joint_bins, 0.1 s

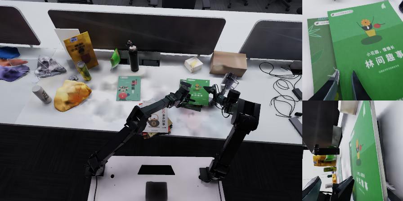R joints -19 121 61 28 -55 53, 497 -319 70, 71 63 -31, -12 -32 -94, 86. L joints -49 159 138 -17 -12 -18, 497 -196 29, 67 -43 -61, -45 -88 14, 22. Camera -166 26 978, 54 1 -84, 3 -100 1

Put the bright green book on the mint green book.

128 127 129 124 129 125 202 128 127 127 128 128 128 63
